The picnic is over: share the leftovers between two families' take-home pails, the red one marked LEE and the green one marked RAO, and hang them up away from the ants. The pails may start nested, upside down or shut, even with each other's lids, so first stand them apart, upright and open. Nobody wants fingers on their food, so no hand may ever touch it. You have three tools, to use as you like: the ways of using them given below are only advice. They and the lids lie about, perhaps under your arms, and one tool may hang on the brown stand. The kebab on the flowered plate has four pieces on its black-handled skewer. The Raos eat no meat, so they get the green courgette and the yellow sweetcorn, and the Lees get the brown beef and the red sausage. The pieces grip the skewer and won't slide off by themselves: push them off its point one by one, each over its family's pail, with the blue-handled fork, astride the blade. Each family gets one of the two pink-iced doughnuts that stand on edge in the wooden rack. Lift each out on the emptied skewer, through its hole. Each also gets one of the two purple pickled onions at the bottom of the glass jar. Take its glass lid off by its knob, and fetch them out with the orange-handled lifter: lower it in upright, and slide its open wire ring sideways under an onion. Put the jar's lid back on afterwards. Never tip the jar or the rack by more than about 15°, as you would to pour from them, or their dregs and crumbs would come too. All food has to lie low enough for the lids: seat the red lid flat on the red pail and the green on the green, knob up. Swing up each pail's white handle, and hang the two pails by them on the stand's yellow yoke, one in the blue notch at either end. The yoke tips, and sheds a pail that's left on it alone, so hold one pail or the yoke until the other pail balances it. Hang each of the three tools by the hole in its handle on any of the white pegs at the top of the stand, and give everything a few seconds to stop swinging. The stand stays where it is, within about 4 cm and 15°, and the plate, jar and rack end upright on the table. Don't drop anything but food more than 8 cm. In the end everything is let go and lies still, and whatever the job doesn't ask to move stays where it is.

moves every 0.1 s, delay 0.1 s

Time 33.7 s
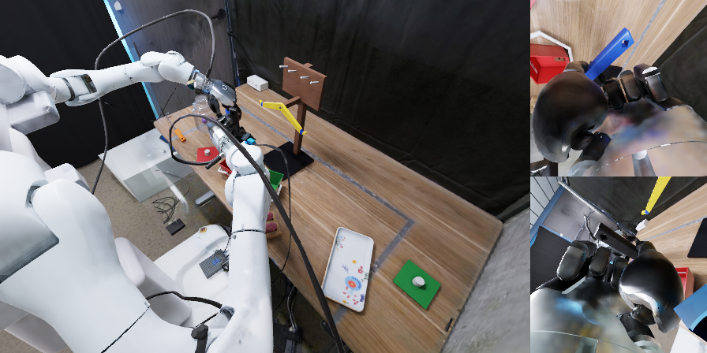C549 R473614406532518593594504467023e484598255 L462638450508600496596493527023e336591435

R480506517495495500490 L489485517497504501490
R490504509497497500490 L495492503
R498501503 L500498493
R502502501 L502501486
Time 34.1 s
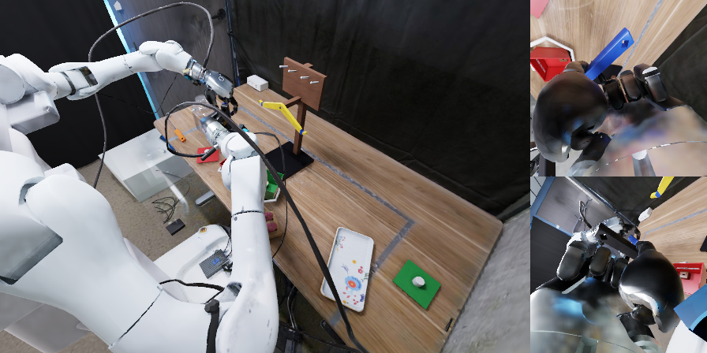C549 R467615412527523594596503472023e486601264 L459633453507599492597495523023e337588437

R501502500 L501501490
L501500492
L501500493
L501500493
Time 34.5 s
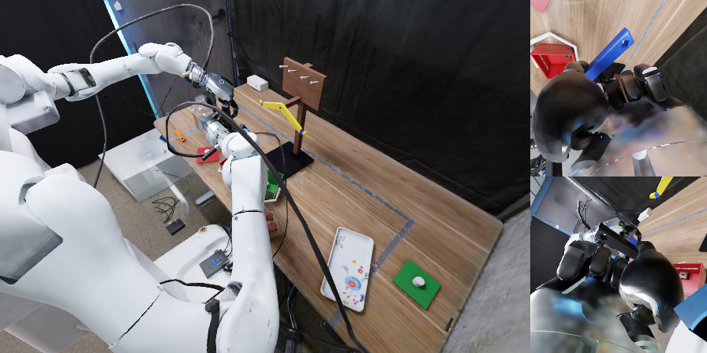C549 R467615412527523594596503472023e486601264 L459633449507599492597495523023e336588437

L501500493
L501501493
L502501493
L501500495
